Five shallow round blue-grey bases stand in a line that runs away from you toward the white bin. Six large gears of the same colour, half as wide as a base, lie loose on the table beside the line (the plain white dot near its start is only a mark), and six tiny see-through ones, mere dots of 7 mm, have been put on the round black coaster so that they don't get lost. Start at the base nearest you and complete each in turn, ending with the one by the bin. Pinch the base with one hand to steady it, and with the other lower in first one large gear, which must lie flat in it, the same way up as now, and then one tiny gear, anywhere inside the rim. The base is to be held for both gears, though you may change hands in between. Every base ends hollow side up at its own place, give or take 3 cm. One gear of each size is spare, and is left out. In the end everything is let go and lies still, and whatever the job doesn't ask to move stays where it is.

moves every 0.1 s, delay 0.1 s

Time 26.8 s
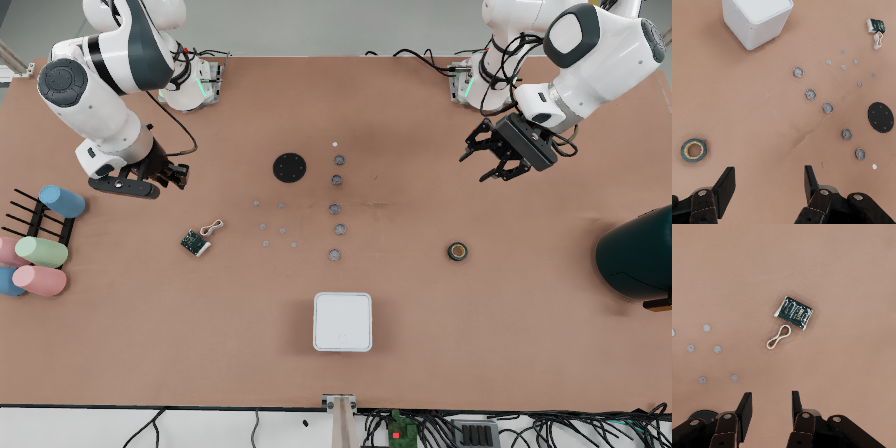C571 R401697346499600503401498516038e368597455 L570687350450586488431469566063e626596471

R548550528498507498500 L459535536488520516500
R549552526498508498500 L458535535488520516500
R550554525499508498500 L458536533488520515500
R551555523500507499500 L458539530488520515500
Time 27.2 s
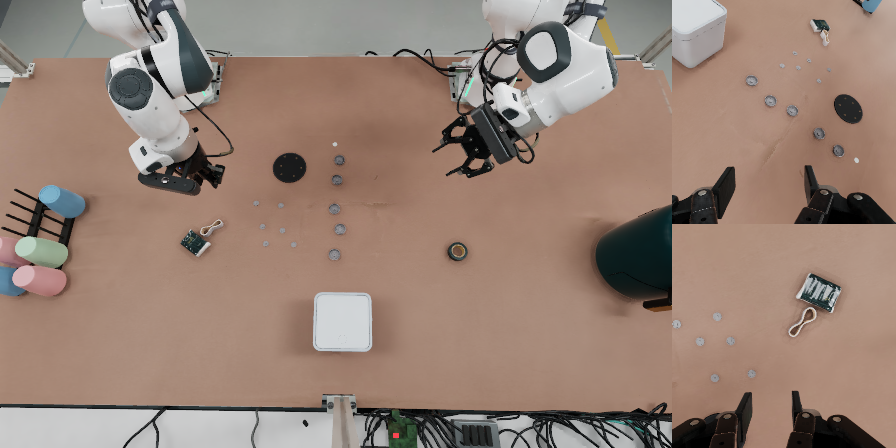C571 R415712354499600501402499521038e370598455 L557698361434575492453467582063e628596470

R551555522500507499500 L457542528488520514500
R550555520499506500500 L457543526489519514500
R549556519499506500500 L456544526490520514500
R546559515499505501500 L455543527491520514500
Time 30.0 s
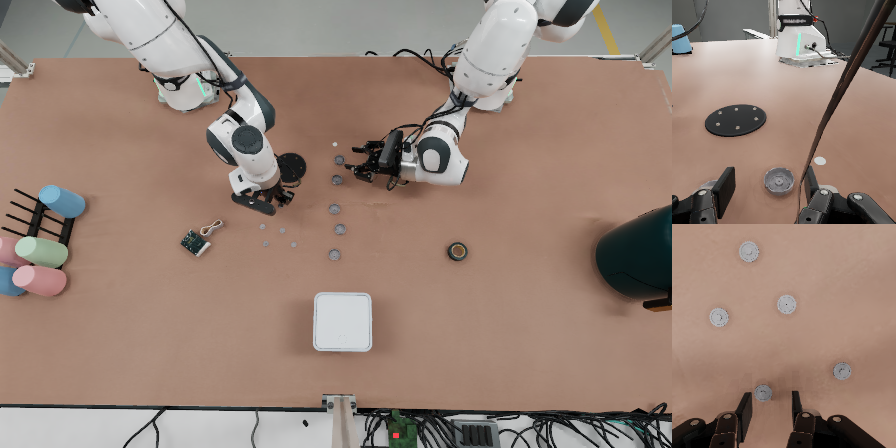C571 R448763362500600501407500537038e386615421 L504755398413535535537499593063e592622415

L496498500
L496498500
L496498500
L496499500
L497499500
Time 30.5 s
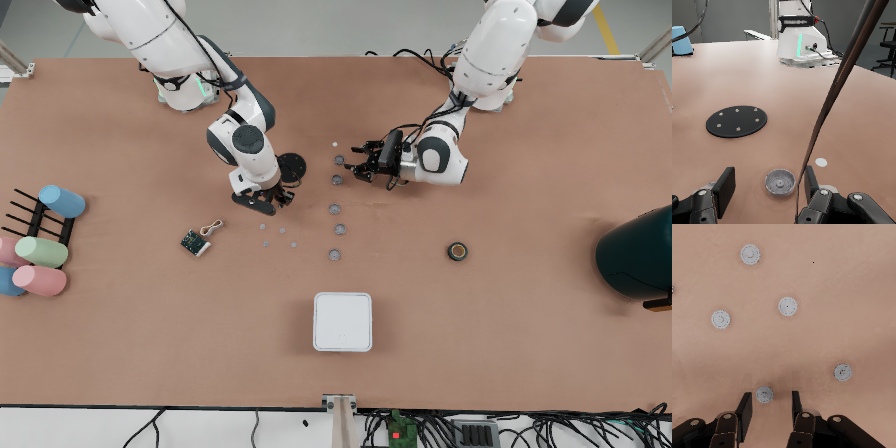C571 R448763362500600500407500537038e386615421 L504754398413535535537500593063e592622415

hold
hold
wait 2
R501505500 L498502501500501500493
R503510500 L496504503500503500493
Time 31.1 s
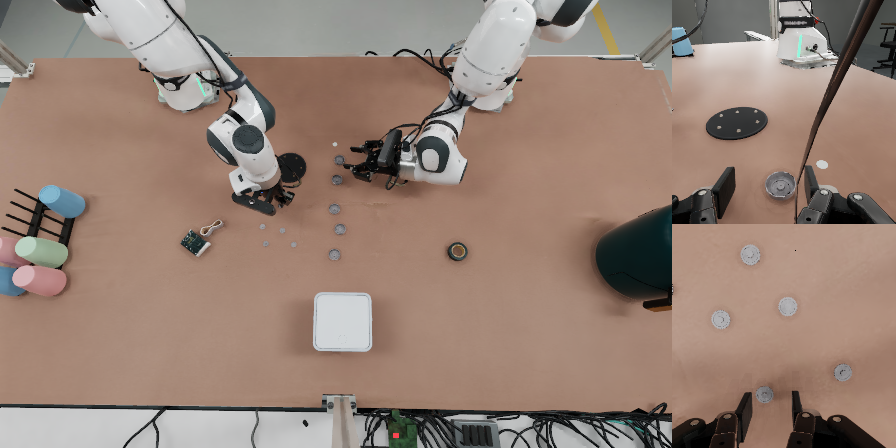C571 R448763362500600500407500537038e386615421 L503754398413534535537500593063e592622415

R505513500 L492509507500506500494
R506515499 L489514511500508500500
R507514499 L488520513500510500500
R506512498 L488524514501512499500
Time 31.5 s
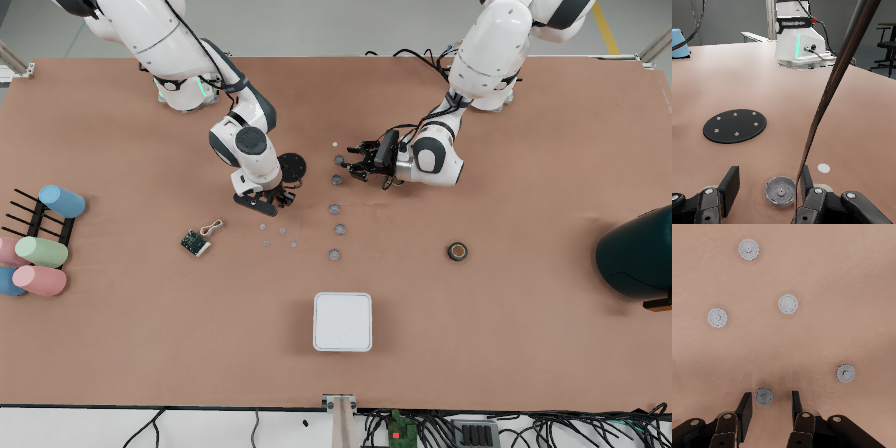C571 R449765362499600501407499537038e387616420 L500755399413534536539501592056e590623414

R505510498 L491523512501512499500
R504507498 L494521509501511499500
R504506498 L497518506501509499500
R504505498 L499515506501507499500
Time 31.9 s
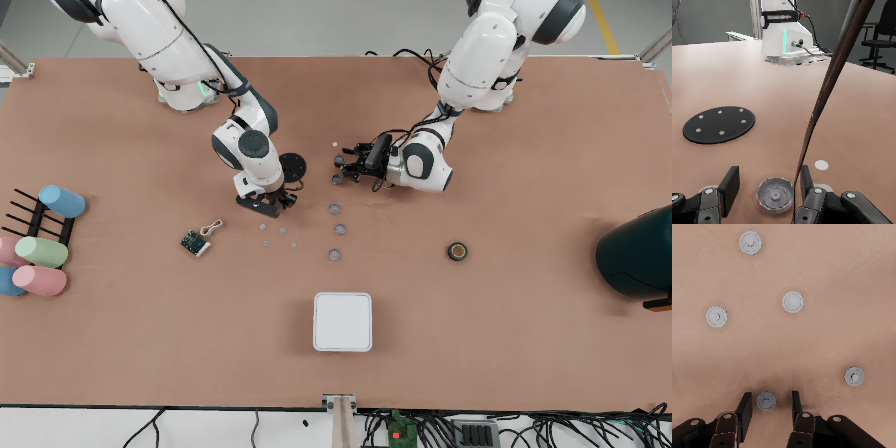C571 R449768362499600501407499537038e389618419 L496761402416533543546501589056e586629412

R504504498 L501513505501505498500e491510497
R503504498 L501511506501505498500e492508499
R503504499 L502510506500505498500
R502504499 L503509504500504498500
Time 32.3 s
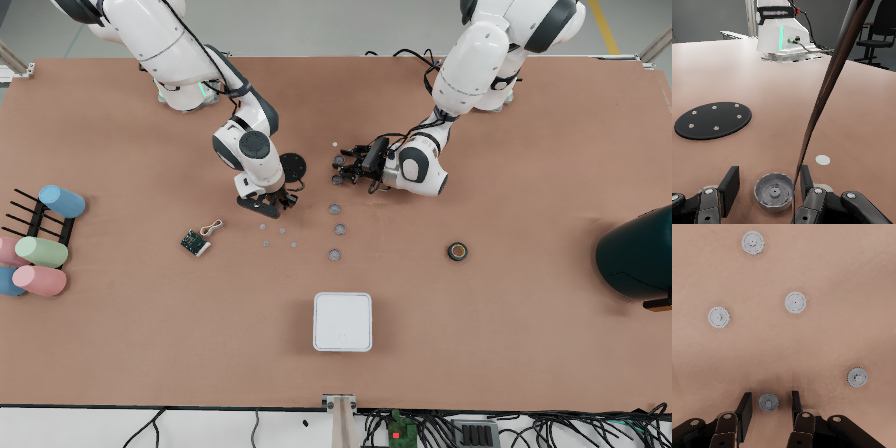C571 R450768362499600501407499537038e389618418 L495764403417533545547501588056e584632410

R502504499 L504509503500503499500
R502504499 L505509501500503499500
R502504499 L505508501500503499500
R502504499 L504507500500503499500
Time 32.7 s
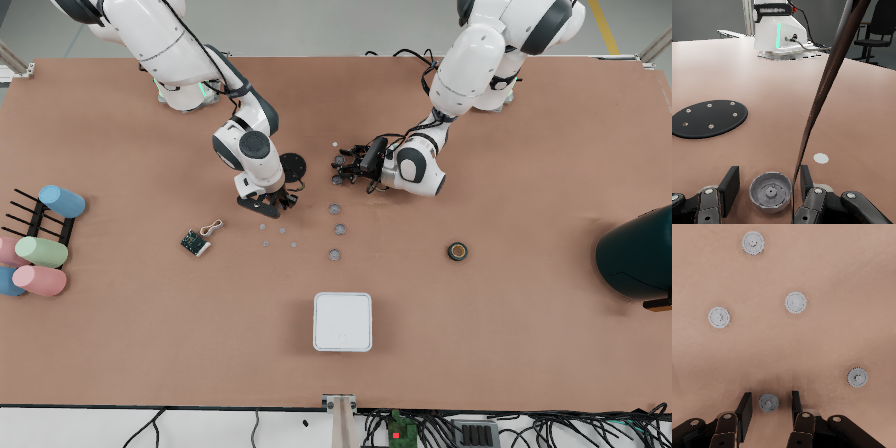C571 R450768362499600501407499537038e389618418 L494765404417533545548501588056e583633410

R502504500 L504506500
R501504500 L505505500500503499500
R501504501 L506506501500503498500
R500504501 L506506501500503498500
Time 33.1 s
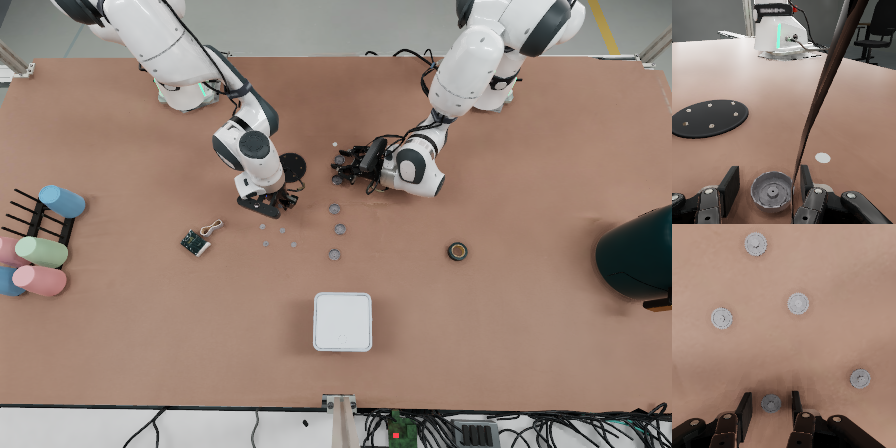C571 R450768361500600500407500537038e389618418 L494766404417533545548501588056e583634410

R500504501 L506506501500503498500
R500504501 L506506501500503498500
R500504501 L506506501500503498500
R500504501 L506506501500503498500
R500504501 L506506501500503498500
R500504501 L506506501
R500504501 L506506501
R500504501 L505506501
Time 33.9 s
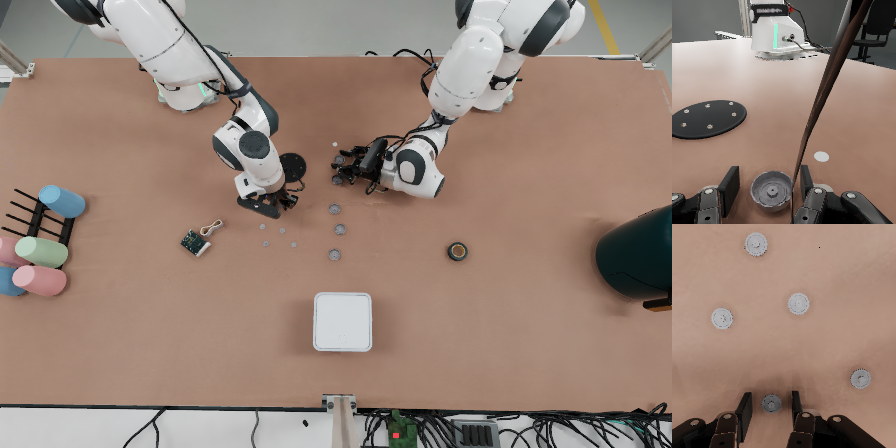C571 R450768361500600500407500537038e389618418 L494766404418533547550501587056e583634410

R500504501 L504505501
R500504501 L503505501
R500504501 L503505501
R500504501 L503505501
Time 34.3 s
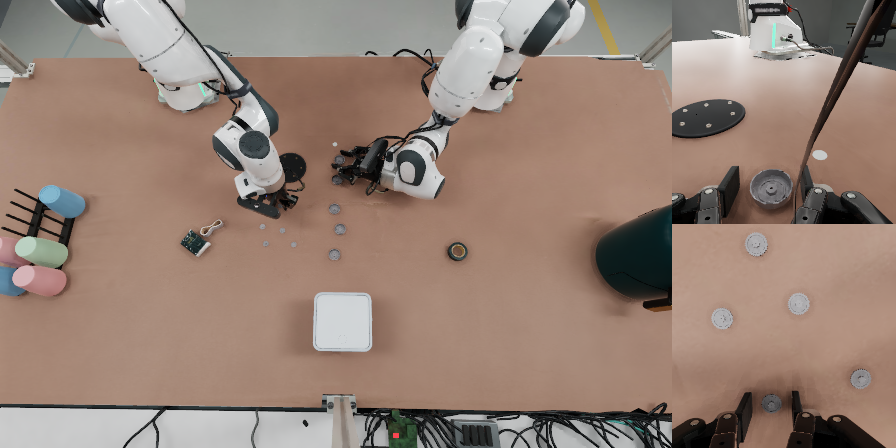C571 R450768361500600500407500537038e389618418 L495766404419533548551500586056e583634410

R500504501 L502505501
R500504501 L502505501
R500504501 L502505501
R500504501 L502505501
R500504501 L502505501
R500504501 L502505501
R500505501 L502505501
R500506501 L502505501
R500506501 L502505501
R500506501 L502505501
R500506501 L502505501
R500506501 L502505501
R500506501 L502505501
R500506501 L502505501
R500506501 L502505501
R500506501 L502505501
R500506501 L502505501
R500506501 L502505501
R500506501 L502505501
R500506501 L502505501
R500506501 L502505501
R500506501500500500462 L502504501
R500506501500500500462 L502502501
R500506502501500500462 L502501501
R498507503501500500477 L502500501
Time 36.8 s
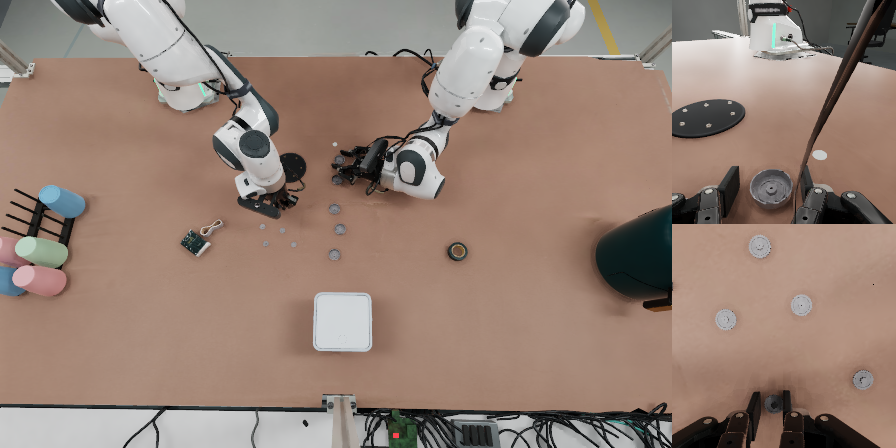C571 R451768361500600499407500537020e389618418 L495766404419533548551500586056e583634410

R498507503501500500483 L502498501
R498507503501500500483 L502497501
R498501503501500500483 L502497501
R498494503 L502497501
R501479508 L502497501
R504465512501501500490 L502497501
R517458529501503500490 L502497501
R527453546501504501490 L502497501
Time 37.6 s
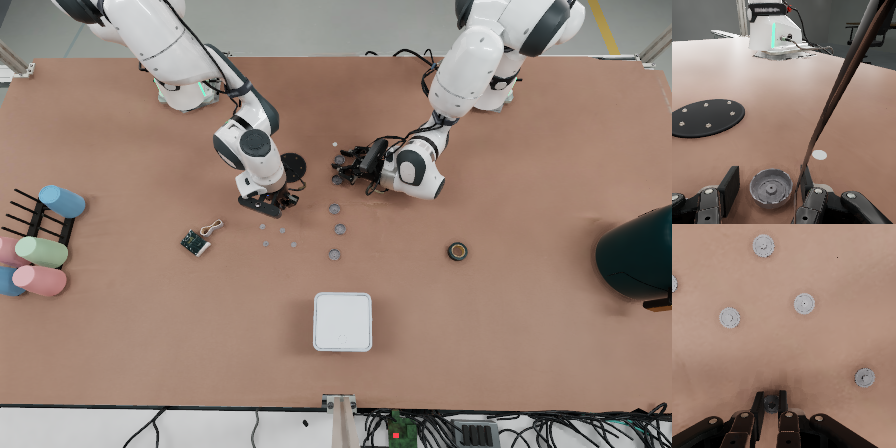C571 R452766361500600499407501537017e389617419 L495766404419533548551500586056e582634410

R535457562502506501490 L502497501e497495507
R537463572502506501490 L502498501e496495507
R535470576502507501490 L502498501
R532474574502507501490 L502497501
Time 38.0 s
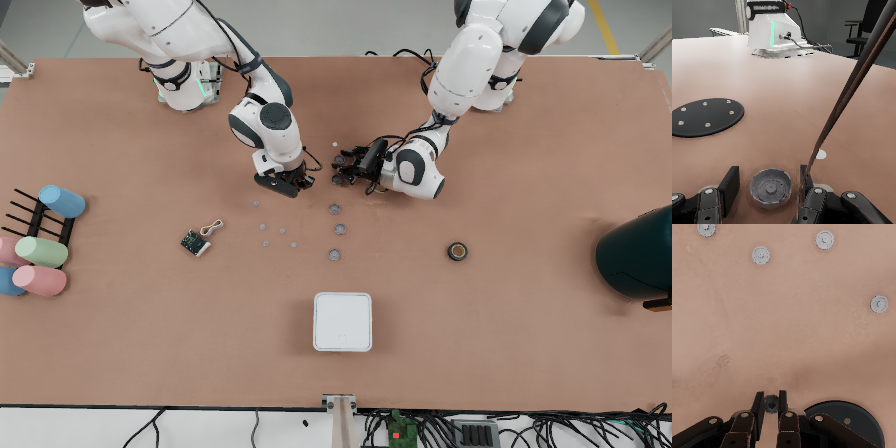C571 R466758375501600499409501541017e392614427 L495766404420535548552500586056e582634411

R531476571501507501490 L502497501
R531476568501507501490 L501497501
R530480561501507501490 L501497501
R530483554501506501490 L501497501
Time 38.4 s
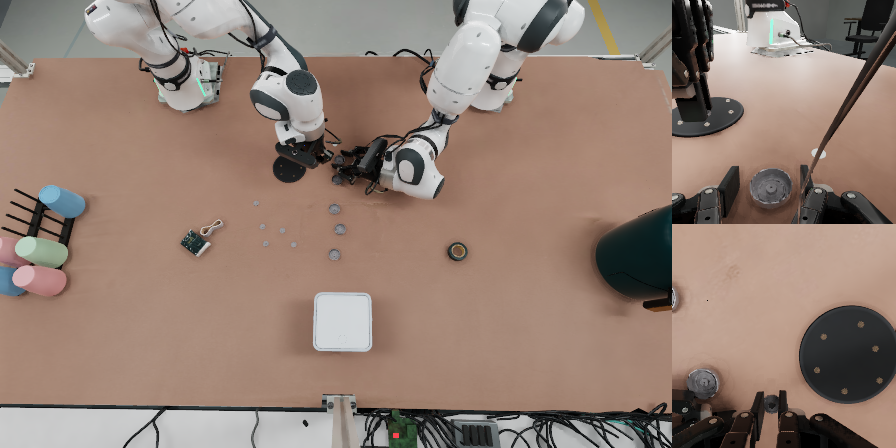C571 R480756395501600499412501547017e397612433 L495766404420535548552500586056e581633412

R525491534501504501490 L501497501
R521498518501503502490 L501497501
R515504503 L501497501
R512509494 L501497501
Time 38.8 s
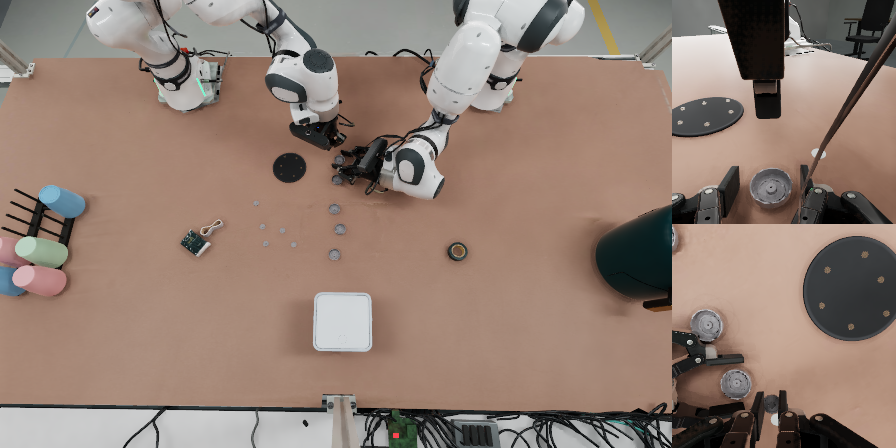C571 R489755407502600500414501550017e401613437 L495766404420535548552500586056e581633412

R509509491 L501497501
R507507492 L500498500e496498505
R504501495 L498498500e496499505
R502496498 L497498499
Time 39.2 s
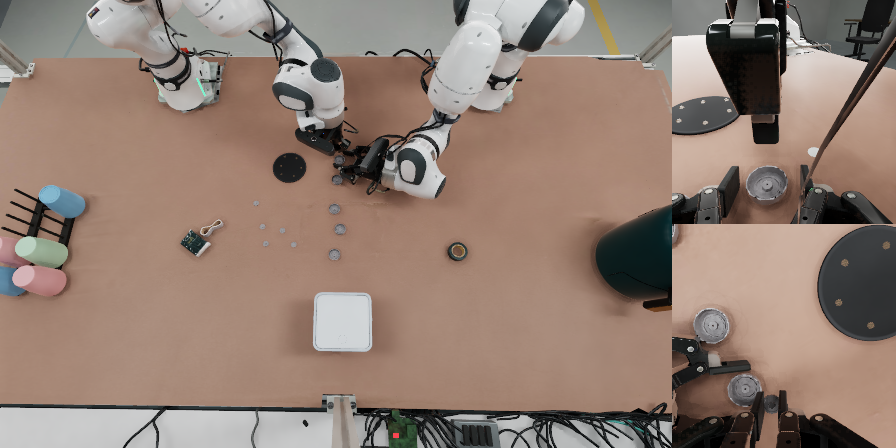C571 R492760405501600501414500551017e404616434 L496766404420535549552499586056e581633412

R500492499 L495498499
R499490500 L495498499
R498491500 L495498499
R497492500 L495498499
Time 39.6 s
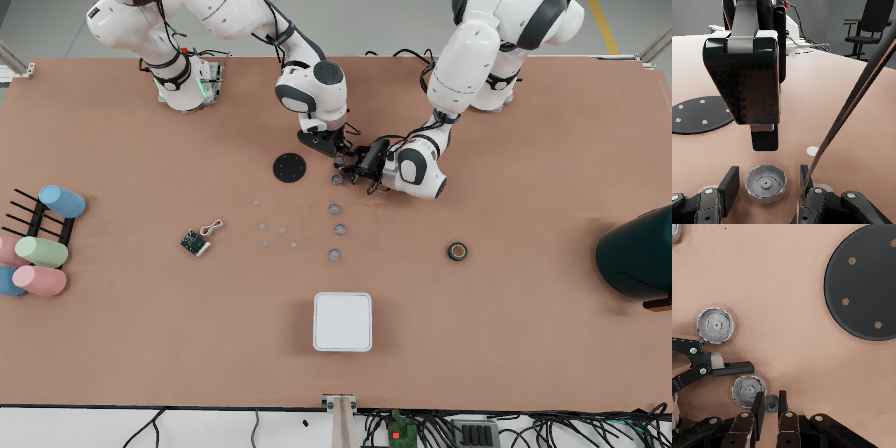C571 R493760405500600501414500551017e405617433 L496766404420535549552499586056e581633413

R496493500 L495498499
R495494500 L496498499
R495495501 L496498499
R495495501 L497498499
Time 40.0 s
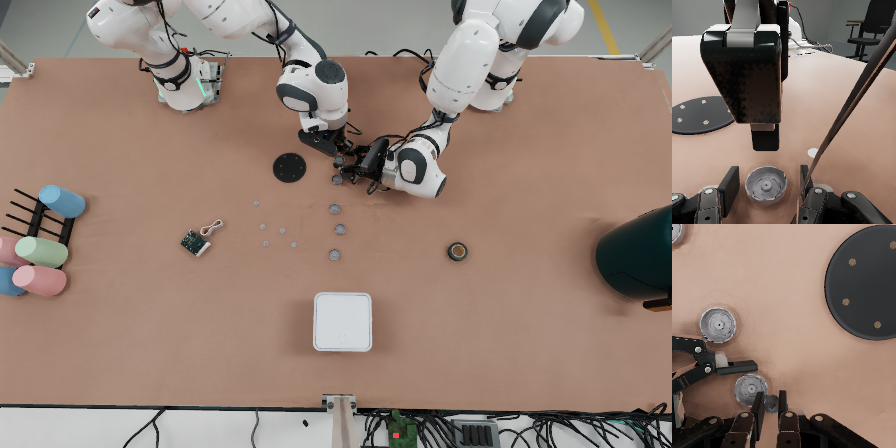C571 R493759404500600501414499551017e405617433 L496766405419535548551499586056e580633413

R496496501 L497498498
R496497502 L498498498
R496498502 L498498498
R496499502 L498498498
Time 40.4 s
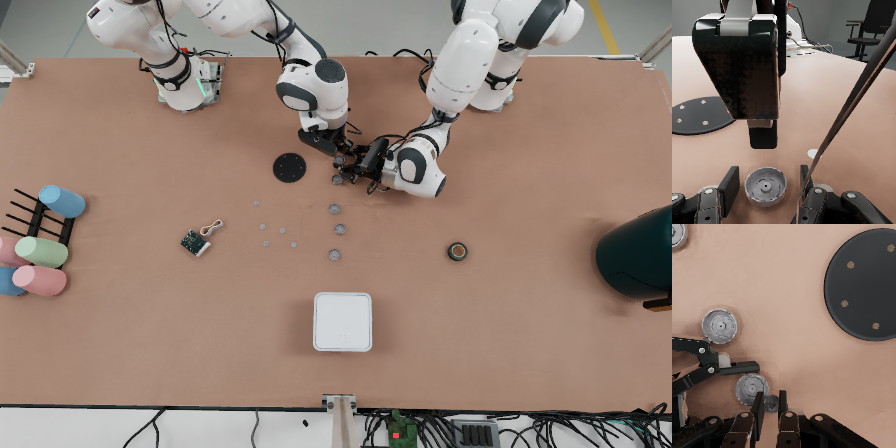C571 R493758404500600500414499551017e405617433 L496766405419535548551499586056e580633413

R496499502 L498498498
R496499502 L498498498
R496499502 L498498498
R496499502 L498498498
R496499502 L498498498
R496499502 L498498498
R497499502 L498498498
R498499501 L498498498
L498498499
L499499499
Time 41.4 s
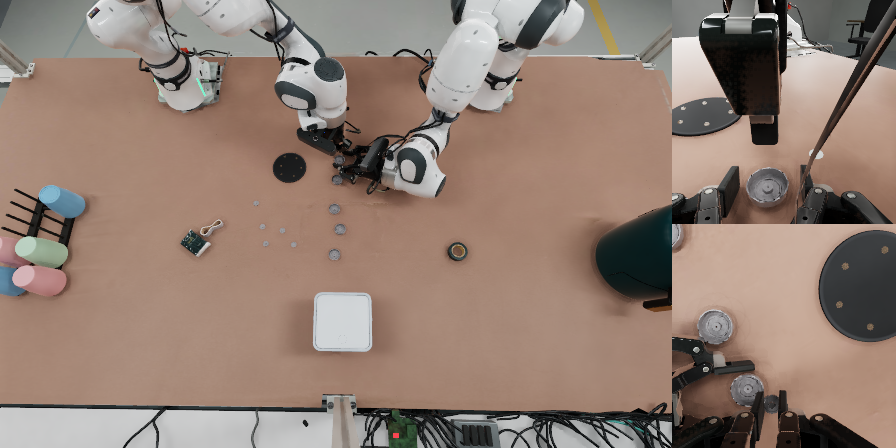C571 R492758405499600500414499551017e404616434 L496765404419535548551500586056e580633413

hold
hold
hold
R504503498 L500499500500500500460
R507505497 L500499500500500500460
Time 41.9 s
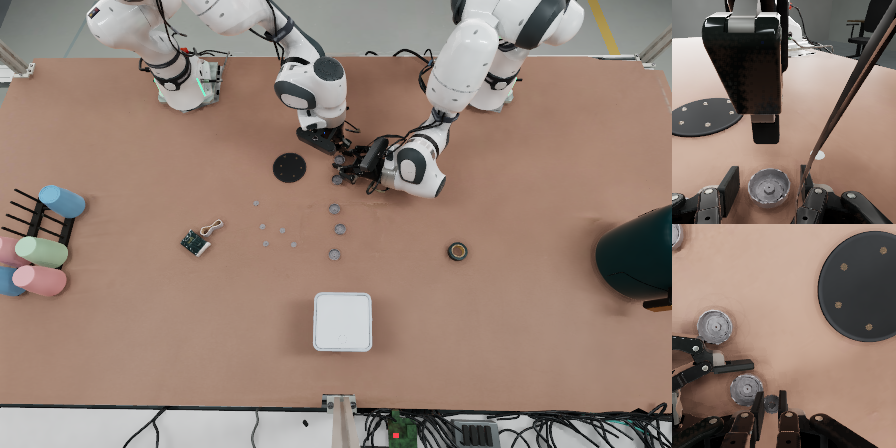C571 R492758405499600500414499551017e404616434 L495765404419535548551500586055e580633413

R512509495 L500499500500500500460
R517513492 L500499500500500500461
R520518490 L500500500500500500464
R522522489 L500500500500500500464
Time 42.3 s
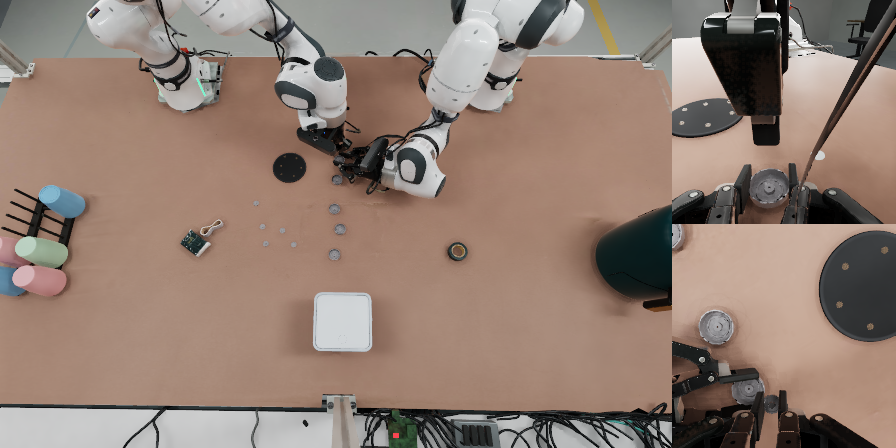C571 R493758404499600500414499551017e405617434 L495765404419535547551500586036e580633413

R521523490 L500500500500500500464
R519522491
R516518493
R513514494
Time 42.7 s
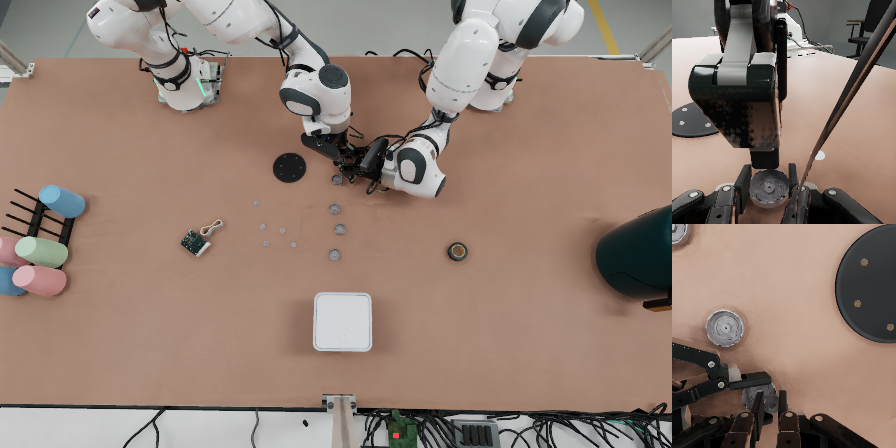C571 R495762403500600501414499551017e407620431 L495765404419535547551500586036e580633413

R511511495
R510509496
R509508497
R507506498
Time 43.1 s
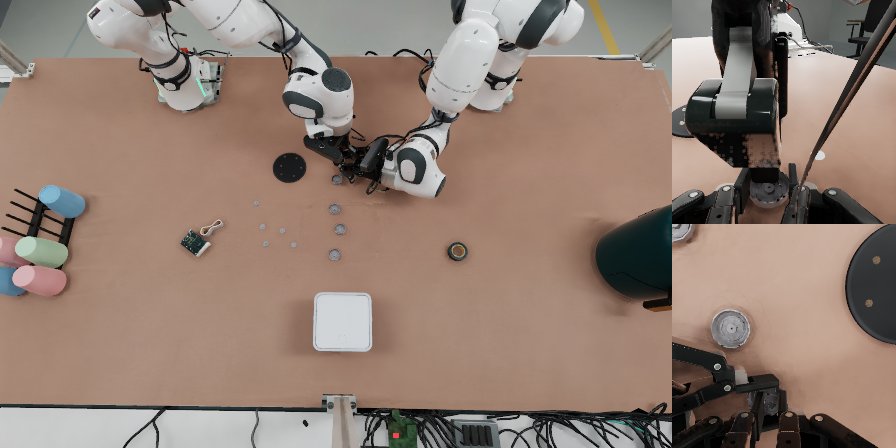C571 R497763402499600500414499551017e409622430 L495765404419535547551500586036e580633413

R504504499
R501501499
hold
R498498499
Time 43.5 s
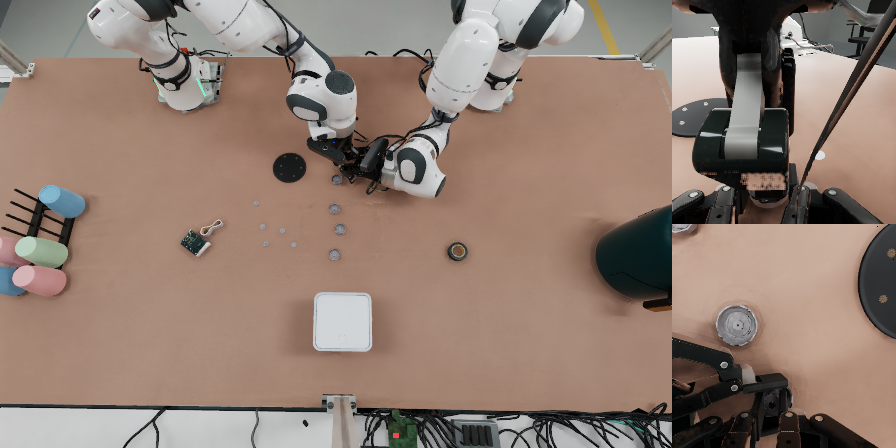C571 R499765401500600501414499551017e410623430 L495765404419535547551500586036e580633413

R498498499
R498498500
R498498500
R498498500
R498498500
R498498500
R498498500
R498498500500500500514
R498498500500500500507
R498498500500500500507
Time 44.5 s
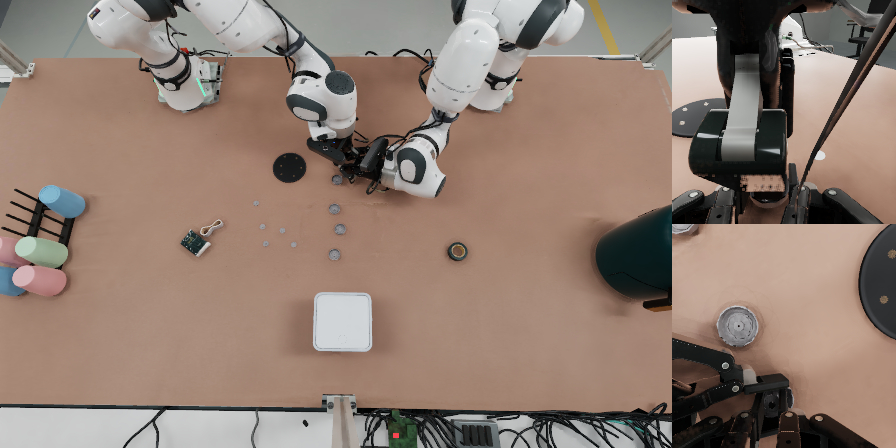C571 R499765401500600500414499551019e410623430 L495765404419535547550500586036e580633413

R498498500
R496496501
R494494502
R491490504
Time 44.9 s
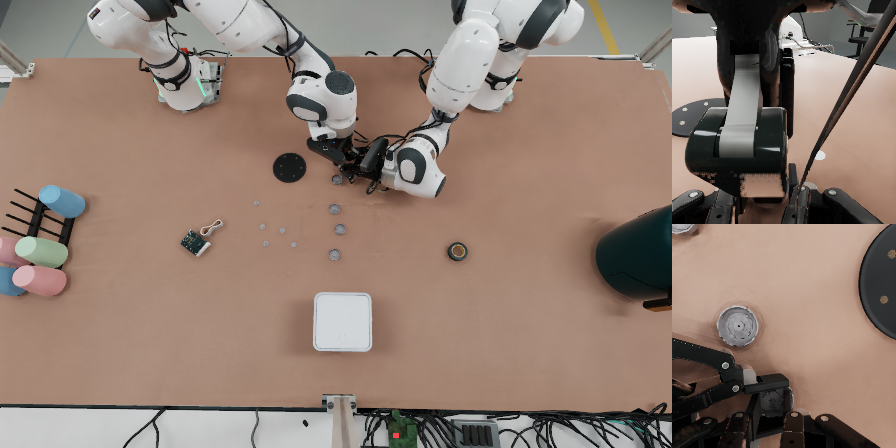C571 R499765401500600500414499551023e410623430 L495765404419535547550500586036e580633413

R487487506
R482483509
R479480512
R472473515
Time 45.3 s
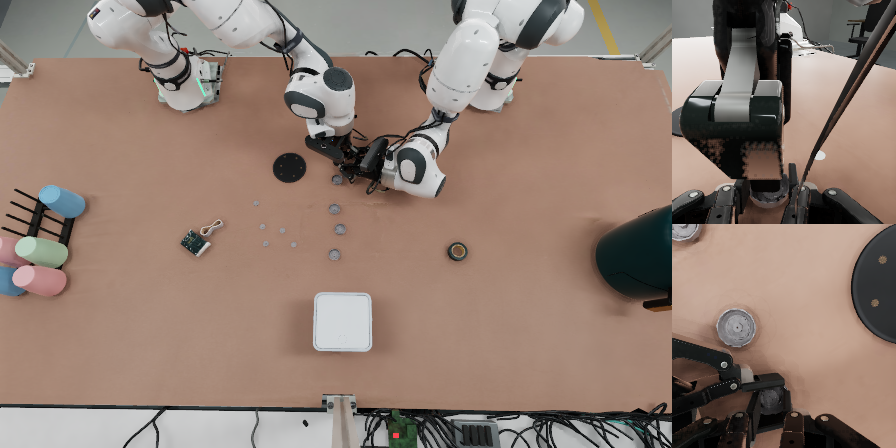C571 R497763401500600499414500551023e408621431 L495765404419535547550500586036e580633413

R466468518
R450471511
R437476503
R427486492
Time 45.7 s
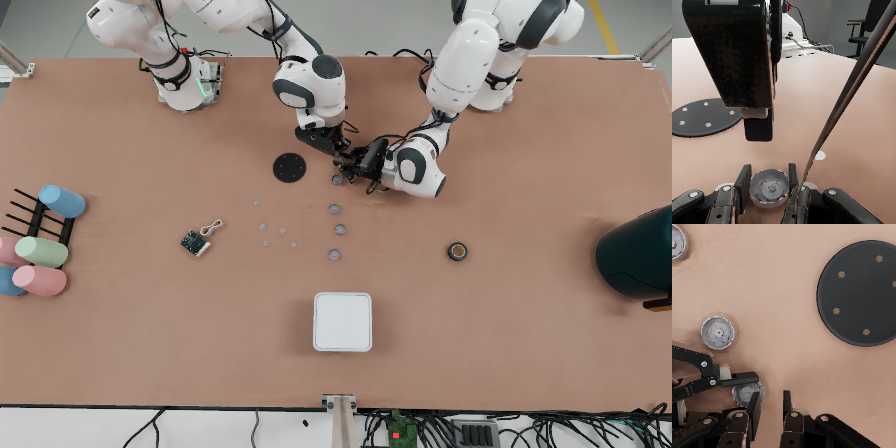C571 R489756403499600499414500551023e402614435 L495765404419535547550500586036e580633413

R424494484
R436508483502499498500
R450518485502498498500
R473524492502498498500
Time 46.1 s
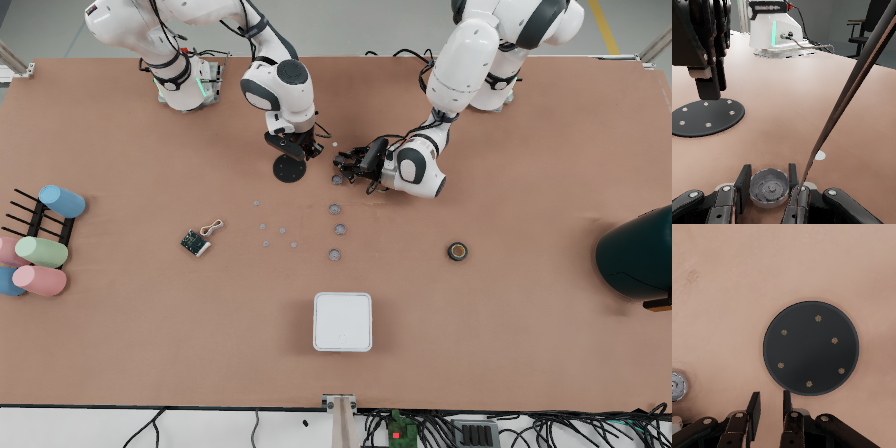C571 R468755397498600499414499552023e393608438 L495765404419535547550500586036e580633413

R491527497502498498500
R504525500501498498500
R509524500501498498500
R509521499
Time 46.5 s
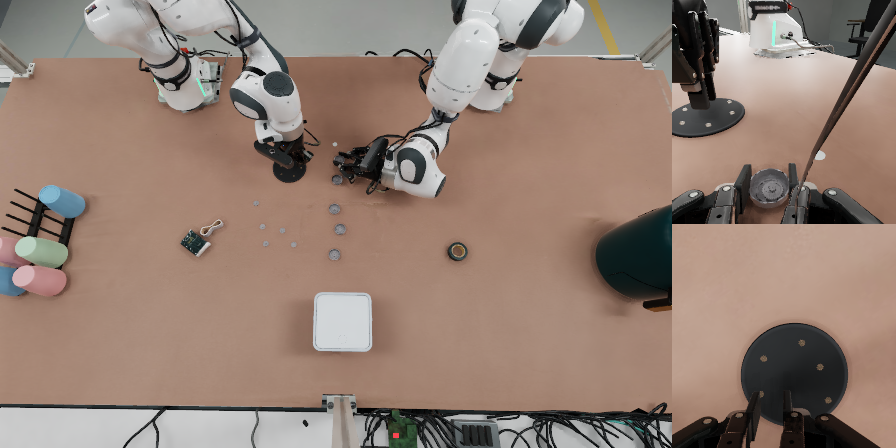C571 R463761396499600499414500552023e392609436 L495765404419535547550500586036e580633413

R509517498
R509514497
R509511497
R509510497
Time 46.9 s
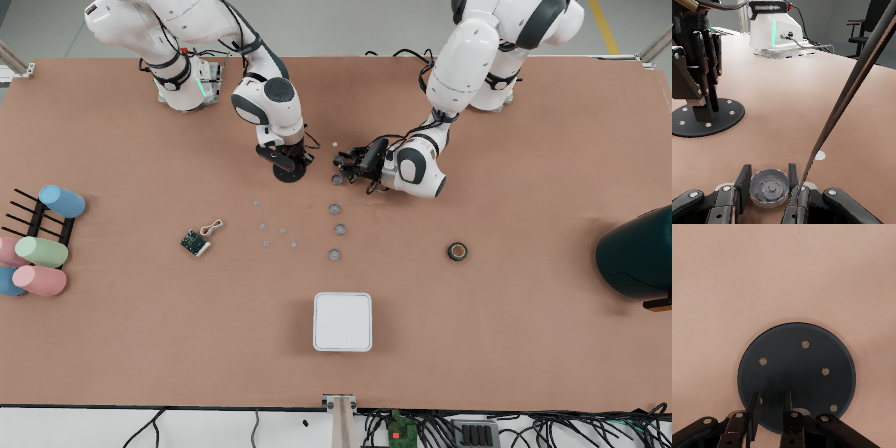C571 R463765396500600500414500551023e394611433 L495765404419535547550500586036e580633413

R509509498
R508508498
R508507498
R507506498
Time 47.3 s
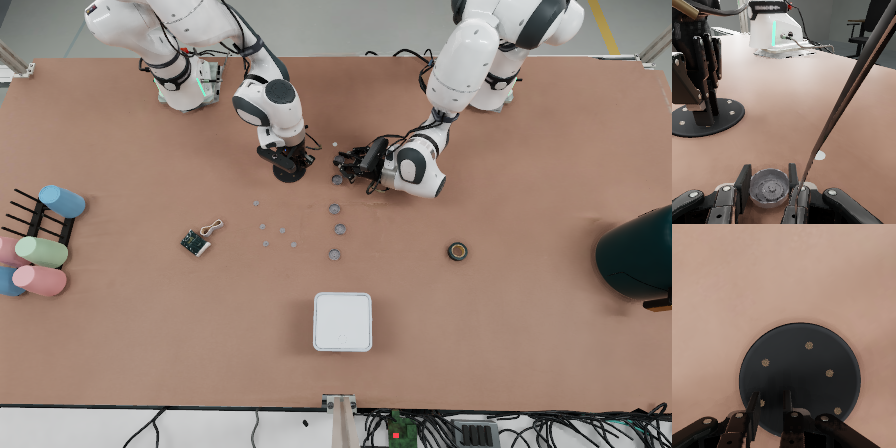C571 R464766396500600500414500551023e395612432 L495765404419535547550500586036e580633413

R507506499
R507506499
R507506499
R507506499
R506506499
R506506499
R504505499
R503503499
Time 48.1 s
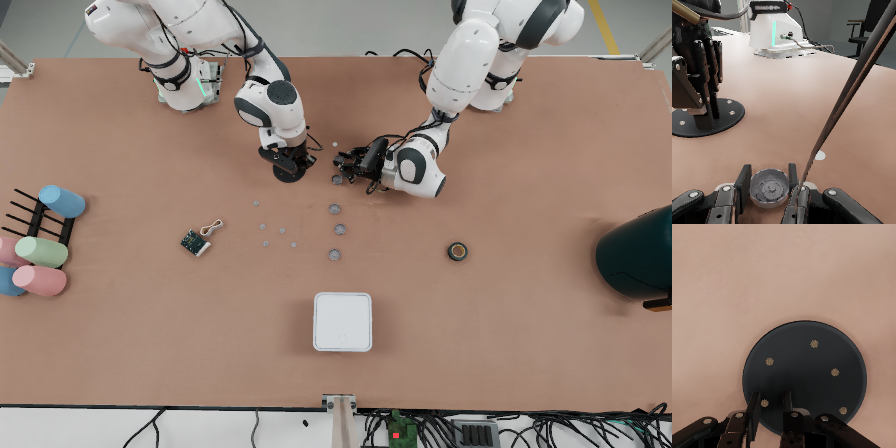C571 R465767395500600500414500551023e396612432 L495765404419535547550500586036e580633413

R502503499
R501503500
R501503500
R501503500
R501503500
R501503500
R500503500
R500503500
R500503500
R500503500
R500503500
R500504501
R500504501
R500504501
R500504501
R500504501
R500504501
R500504501
R500504501
R500504501
R500504501
R500504501
R500504501
R500504501
R500504501
R500504501501500500476
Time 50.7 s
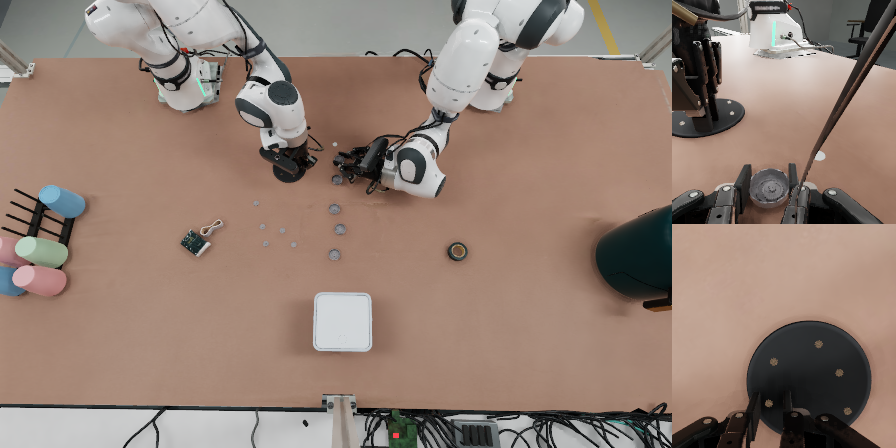C571 R466767395500600500414500551023e396613432 L495765404419535547551500586036e580633413

R500505501501500500476
R500505501501500500477
R499505501501500500491
R499505501501500500495
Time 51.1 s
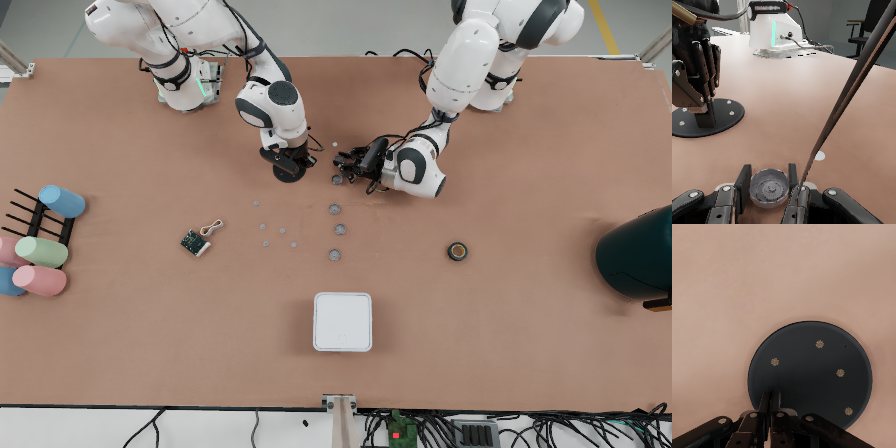C571 R466767395500600500414500551005e396613432 L495765404419535547551500586036e580633413

R499505501501500500495
R499499501501500500495
R499492501
R501479502
R503466504
R518458513
R531452523
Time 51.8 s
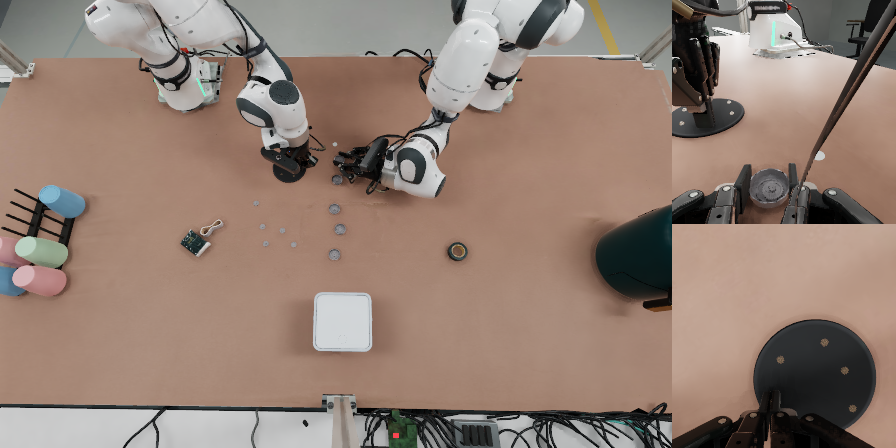C571 R468765395501600499414501551005e396612432 L495765404419535547551500586036e580633413

R544457531
R552465537
R552482532
R549496523
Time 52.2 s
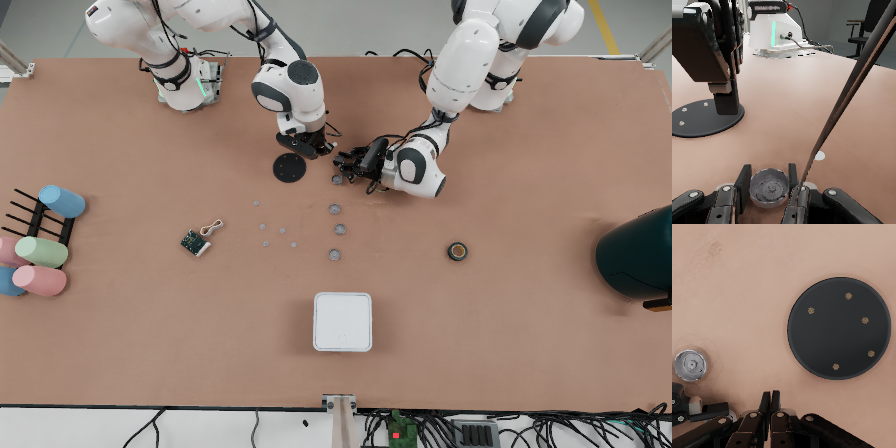C571 R481756401501600499414502550005e398611436 L495765404419535547551500586036e580633413

R538510509
R528519497
R517520490
R511516489
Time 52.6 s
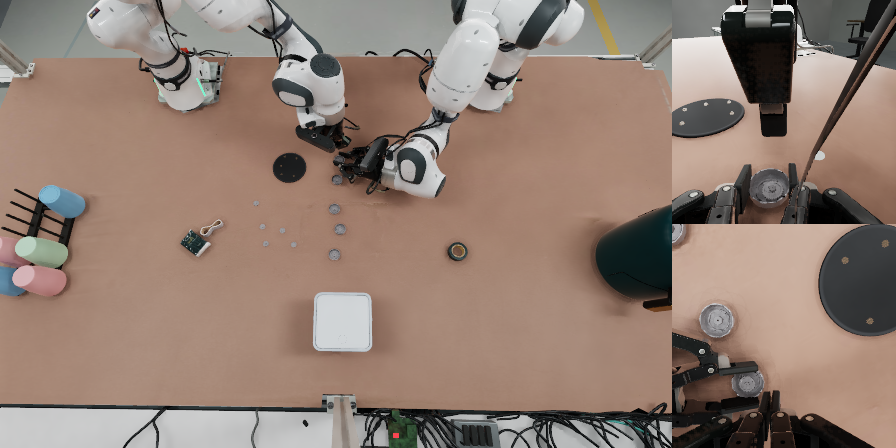C571 R493758406502600500414501551005e404616435 L495765404419535547551500586036e580633413

R509509492
R508503495
R507498497
R506496498
